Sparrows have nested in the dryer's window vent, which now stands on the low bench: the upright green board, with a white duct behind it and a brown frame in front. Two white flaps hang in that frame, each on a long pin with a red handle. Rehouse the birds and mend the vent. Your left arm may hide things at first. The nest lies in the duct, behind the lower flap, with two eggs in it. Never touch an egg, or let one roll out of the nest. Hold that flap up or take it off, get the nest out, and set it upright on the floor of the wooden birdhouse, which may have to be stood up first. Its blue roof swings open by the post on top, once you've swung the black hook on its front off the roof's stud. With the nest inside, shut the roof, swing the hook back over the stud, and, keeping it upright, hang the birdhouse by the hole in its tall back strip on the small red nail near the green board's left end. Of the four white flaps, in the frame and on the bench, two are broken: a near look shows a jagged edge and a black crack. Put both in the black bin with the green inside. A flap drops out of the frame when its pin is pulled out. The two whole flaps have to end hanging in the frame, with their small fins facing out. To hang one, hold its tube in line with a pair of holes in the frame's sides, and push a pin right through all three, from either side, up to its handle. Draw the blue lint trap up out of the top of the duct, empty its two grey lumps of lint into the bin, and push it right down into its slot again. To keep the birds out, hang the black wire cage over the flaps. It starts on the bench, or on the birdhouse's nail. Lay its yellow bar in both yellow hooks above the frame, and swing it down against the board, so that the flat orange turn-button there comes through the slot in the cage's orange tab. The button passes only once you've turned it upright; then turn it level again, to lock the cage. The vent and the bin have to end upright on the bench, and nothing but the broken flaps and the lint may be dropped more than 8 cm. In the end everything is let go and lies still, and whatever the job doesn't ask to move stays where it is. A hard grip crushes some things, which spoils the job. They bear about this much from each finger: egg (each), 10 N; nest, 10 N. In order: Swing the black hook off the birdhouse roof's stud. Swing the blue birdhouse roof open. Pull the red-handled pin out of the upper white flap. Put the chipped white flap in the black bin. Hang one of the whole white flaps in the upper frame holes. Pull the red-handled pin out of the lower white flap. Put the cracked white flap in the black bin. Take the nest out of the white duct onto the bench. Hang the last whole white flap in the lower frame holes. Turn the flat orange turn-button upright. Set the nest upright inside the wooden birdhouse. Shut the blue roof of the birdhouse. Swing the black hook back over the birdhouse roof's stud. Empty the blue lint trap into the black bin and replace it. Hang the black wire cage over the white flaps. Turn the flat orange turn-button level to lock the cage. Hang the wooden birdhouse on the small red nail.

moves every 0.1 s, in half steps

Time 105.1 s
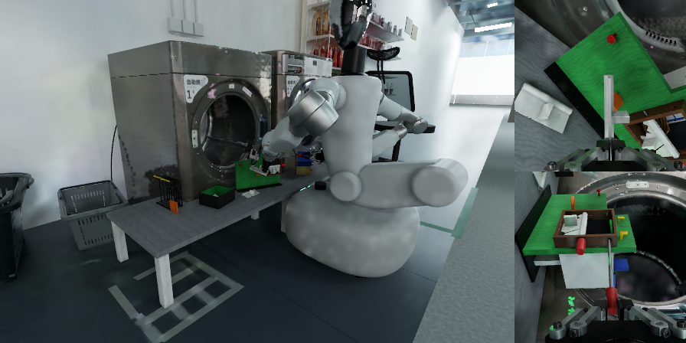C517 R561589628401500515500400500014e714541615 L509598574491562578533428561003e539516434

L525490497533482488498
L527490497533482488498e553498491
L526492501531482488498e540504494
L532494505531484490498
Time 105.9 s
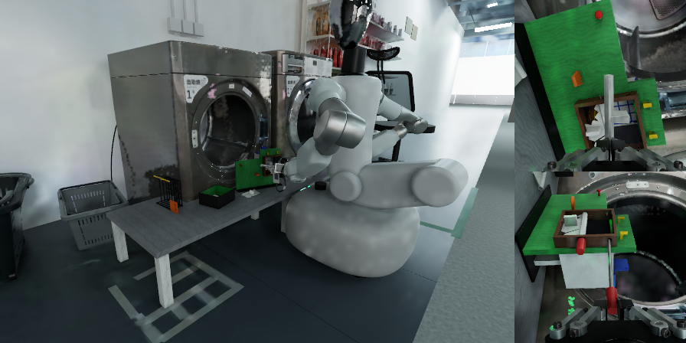C517 R561589628401500515500400500014e714541615 L523592579480523595511404526003e557525433

L521480557532484492498
L516480559527486495498
L507480553523488499498e599584545
L504484540517492497498e603564544
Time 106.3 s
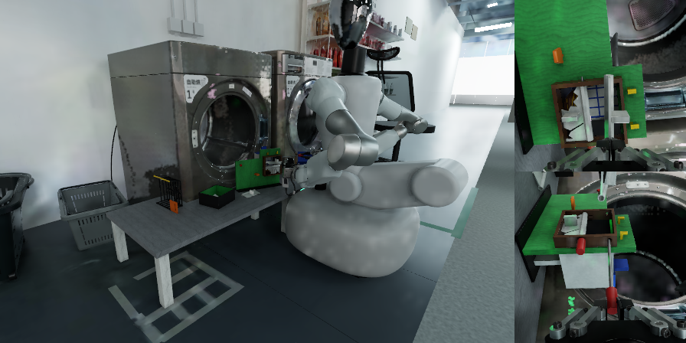C517 R561589628401500515500400500014e714541615 L531590590474506596506400508003e572541440

L496488530515490495498
L499490526513492497498
L503494525509494498498e571532539
L502494521506496499498e581526541
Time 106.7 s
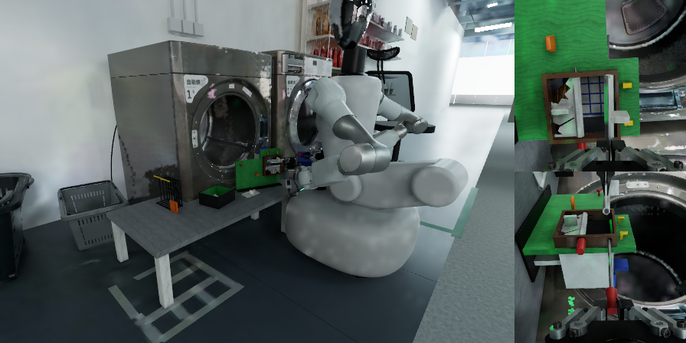C517 R561589628401500515500400500014e714541615 L533588594472500596504400502003e583548445

L493494513507492497498
L495494513506494499498
L501496515506496499498e546518532
L503496515506496499498e550516535
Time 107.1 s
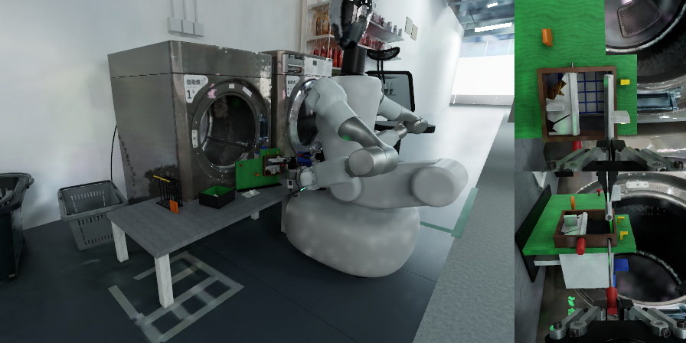C517 R561589628401500515500400500014e714541615 L534588597469497595503400498003e592551451

L494496511505494497498
L494498507
L497498504
hold
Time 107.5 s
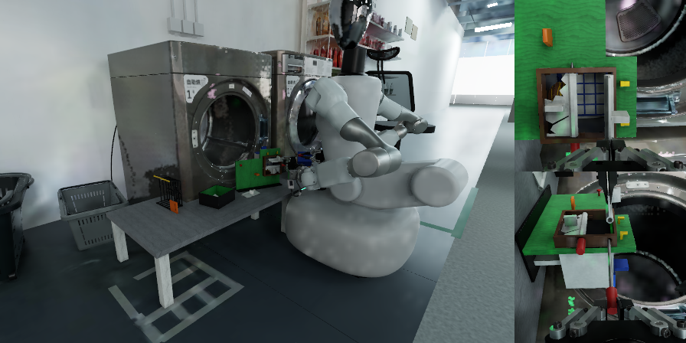C517 R561589628401500515500400500014e714541615 L533587598468496594502400496003e595552453

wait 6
L497502505500512500498
L494504509500524500498
L488504508499520504498
L490500510499510506498e495520513
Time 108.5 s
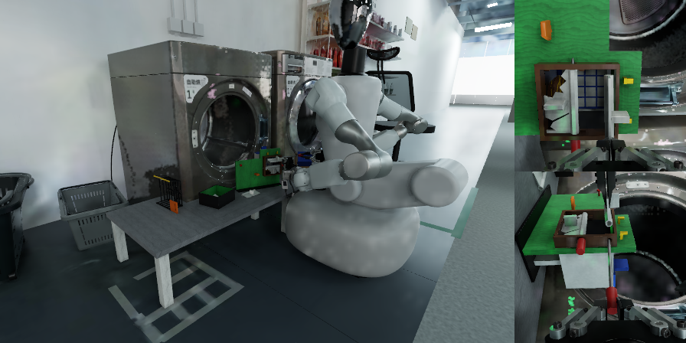C517 R561589628401500515500400500014e714541615 L533588600479496598501400496003e589555453

L491500512e518518522
L486498509
L489498506
L489498504
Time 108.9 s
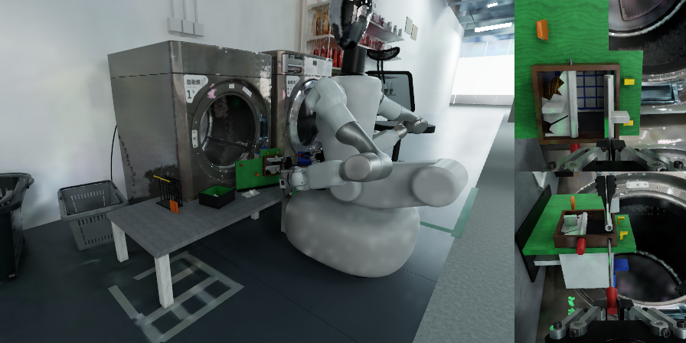C517 R561589628401500515500400500014e714541615 L532588602480496598502400496003e591557455

L487500501
L487500501500496500498e514506511
L491500504500494500498e523506517
L494498509502490500498
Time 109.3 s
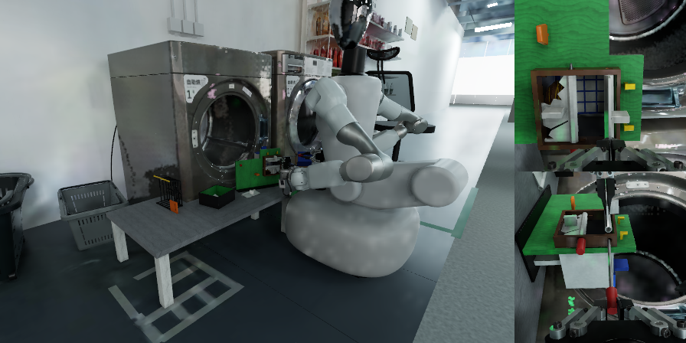C517 R561589628401500515500400500014e714541615 L530588603477495597502400496003e593558457

L494498509500490500498
L494498511500490500498
L496496509500490500498
L496496509502492500498
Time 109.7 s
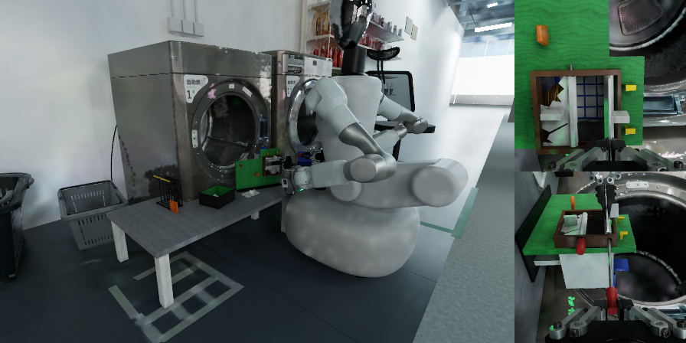C517 R561589628401500515500400500014e714541615 L529588605471496596502400496003e597559460

L496496507502494500498e501504504
L498498510500494500498e498504502
L499500506
hold
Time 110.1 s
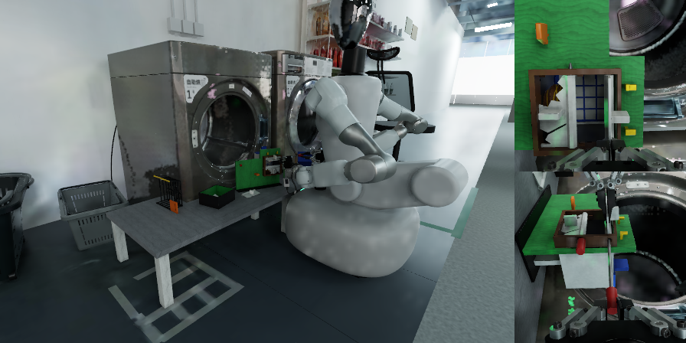C517 R561589628401500515500400500014e714541615 L529588606468495595502400496003e597560461

hold
hold
R495500497
R489500494
R489500494
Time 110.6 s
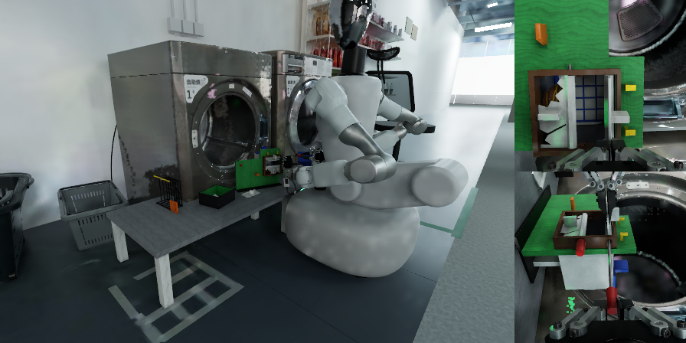C517 R560589627401500515500400500014e713542614 L529588606468495595502400496003e597560461

R489500492
R488502491
R488502491
R488502491
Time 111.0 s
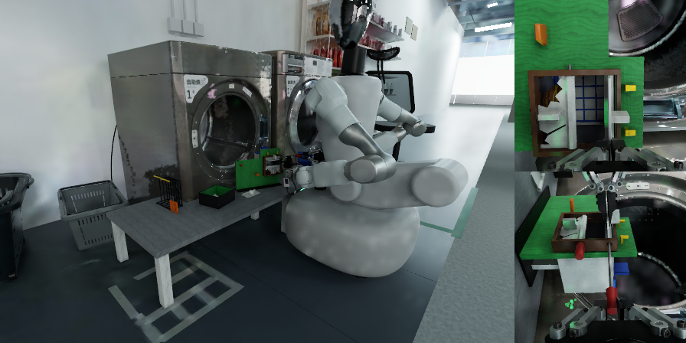C517 R558589626401500515500400500014e713545613 L529588606468495595502400496003e597560461

R488502489
R490502490
R490502490
R488502489
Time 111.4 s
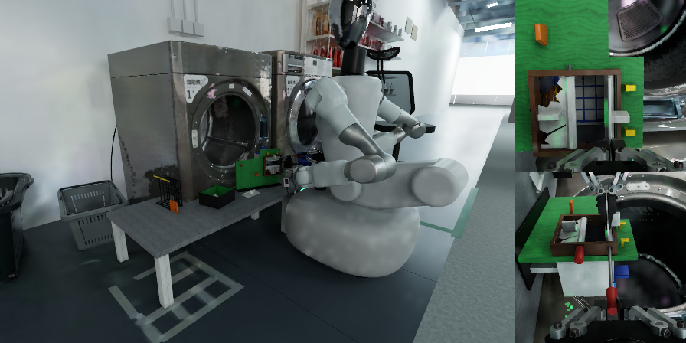C517 R556589625401500515500400500014e712547612 L529588606468495595502400496003e597560461

R488502489
R488502489
R486502489
R488502489
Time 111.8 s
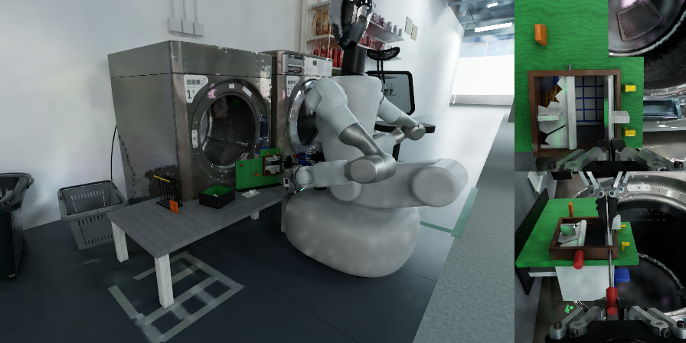C517 R553589624401500515500400500014e711550611 L529588606468495595502400496003e597560461

R490502490
R488502489
R488502489
R488502489
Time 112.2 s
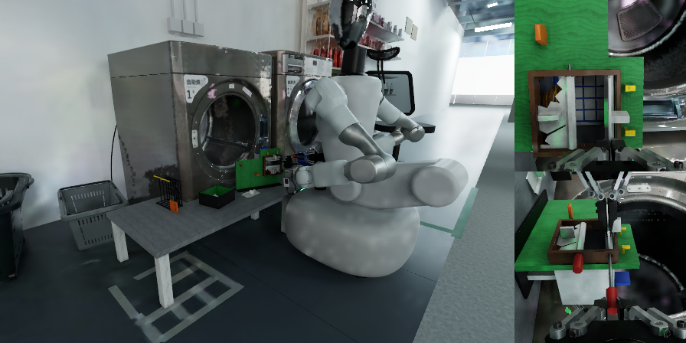C517 R552589623401499515500400500014e710552611 L529588606468495595502400496003e597560461

R486502489
R488502489
R488502489
R488502489
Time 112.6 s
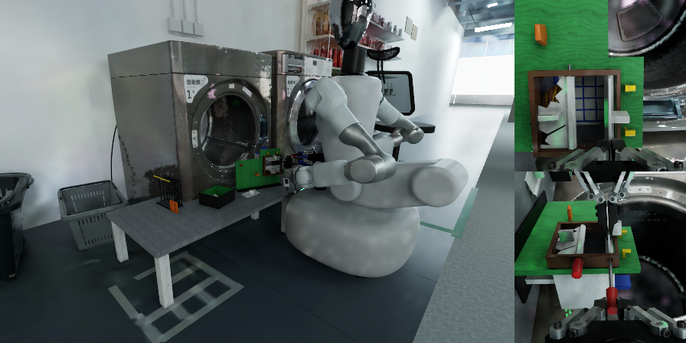C517 R549589622401500515500400500014e708554610 L529588606468495595502400496003e597560461

R488502489
R488502489
R486502489
R488502489
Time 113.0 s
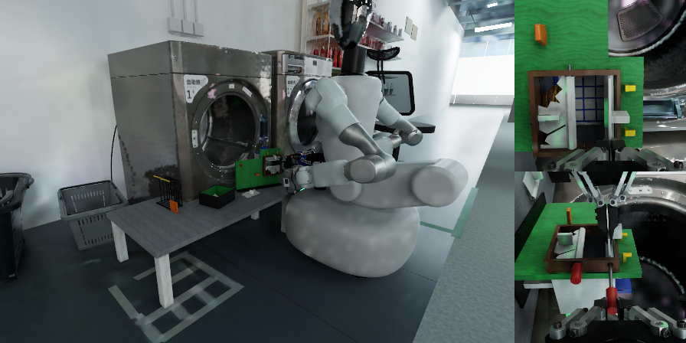C517 R547589621401500515500400500014e707556609 L529588606468495595502400496003e597560461

R488502489
R488502489
R488502489
R488502489
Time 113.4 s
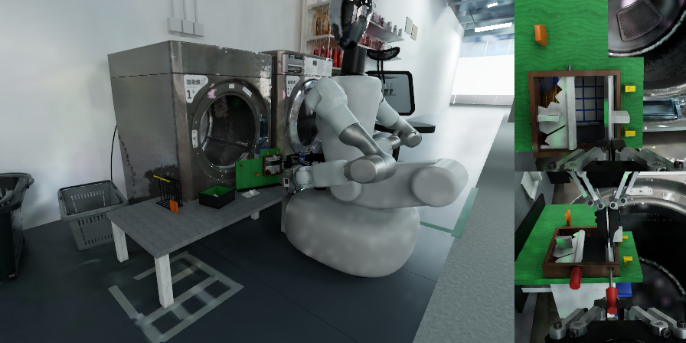C517 R544589619401500515500400500014e705559608 L529588606468495595502400496003e597560461

R486502489
R488502489
R488502489
R486502489
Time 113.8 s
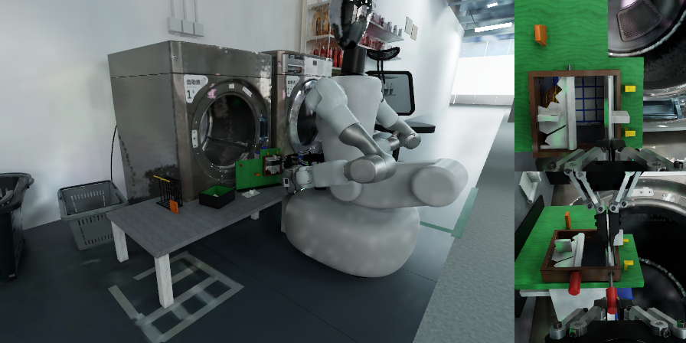C517 R542589618401500515500400500014e704561607 L529588606468495595502400496003e597560461

R488502489
R488502489
R486502489
R488502489
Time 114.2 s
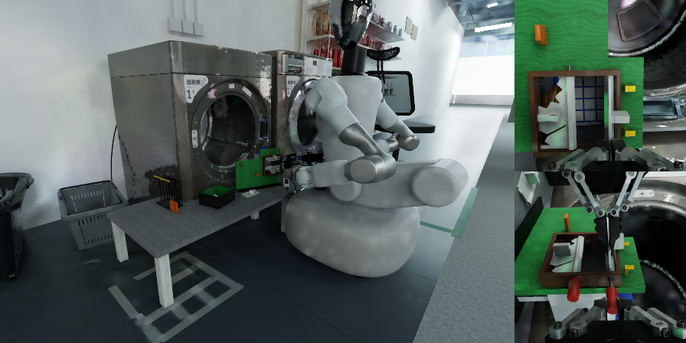C517 R540589617401500515500400500014e702563606 L529588606468495595502400496003e597560461

R488502489
R486502489
R486502489
R486502489
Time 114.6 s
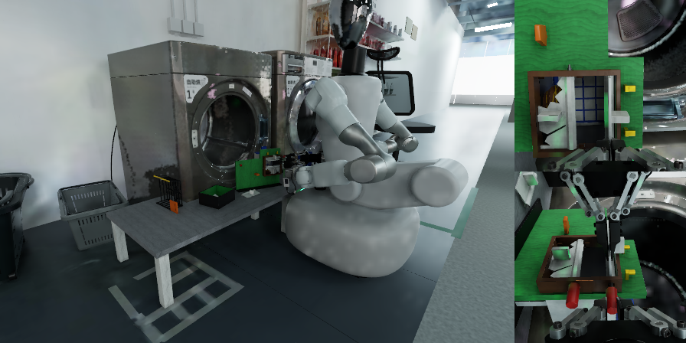C517 R537589616401500515500400500014e700565605 L529588606468495595502400496003e597560461

R486502489
R488502489
R493502492
R497502493
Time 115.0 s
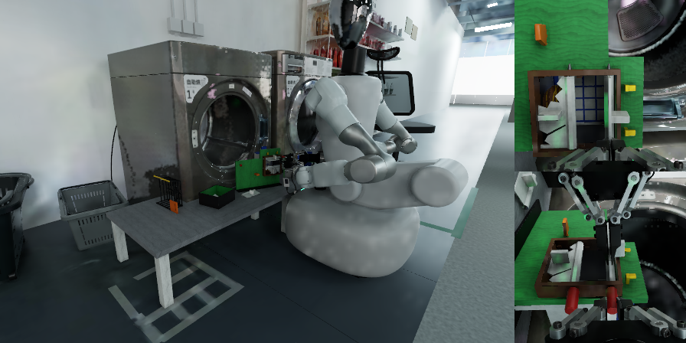C517 R536589616401500515500400500014e699567605 L529588606468495595502400496003e597560461

R497502495
R497502495
R499502496
R499502496
R499502496
R500500500
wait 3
R500500500500500500524 L500498500500500500528
R500500500500500500524 L500498500500500500528
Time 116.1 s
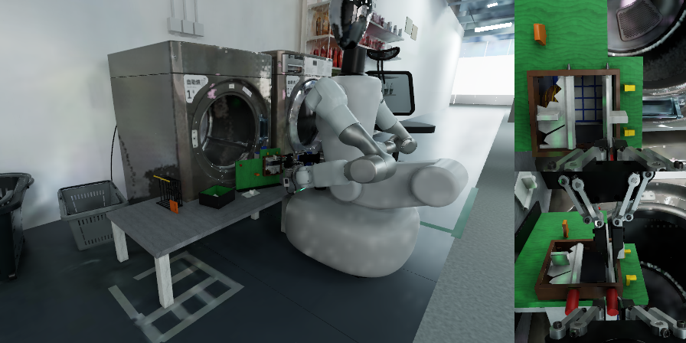C517 R535589615401500515500400500024e699567604 L529587606468495595502400496014e597560461

R500500502500500500519 L500500500500500500523
R501498504502502500506 L500502498500500500508
R501498504
hold
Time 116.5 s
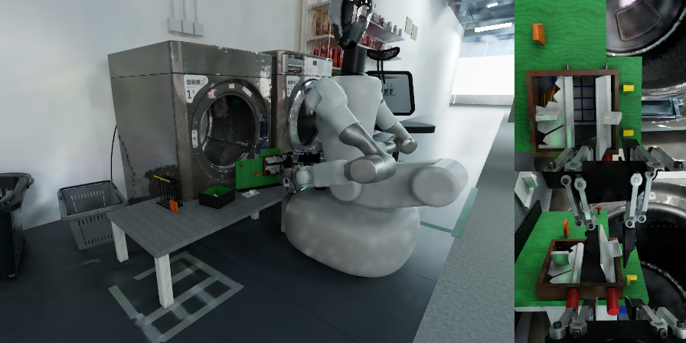C517 R535589615401500515500400500036e699567604 L529587606468495595502400495030e597560461

hold
hold
R519500498 L501510496
R538500496 L504518493
